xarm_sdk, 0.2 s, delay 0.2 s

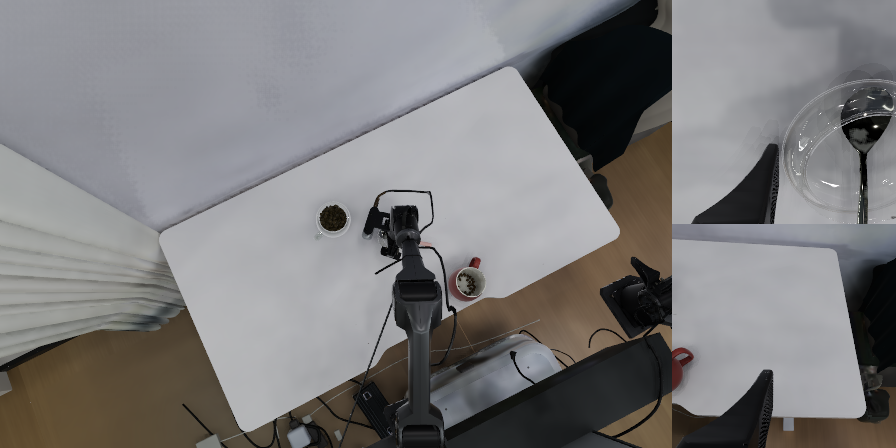R 97 -313 369, 78 -3 -62, 1 -100 6, 100. L 425 102 17, -2 1 -100, 71 -70 -2, 90. Camera 244 365 1425, 20 -9 -98, -46 -89 -1
right.set_servo_cartesian([96.8, -313.1, 368.8, 174.8, -51.2, 4.6])
right.set_gripper_position(850)
left.set_servo_cartesian([425.2, 102.2, 17.3, -179.0, 0.5, 45.4])
left.set_gripper_position(767)

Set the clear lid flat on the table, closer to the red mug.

left.set_servo_cartesian([425.7, 103.4, 16.2, -178.9, 0.2, 45.4])
left.set_gripper_position(464)
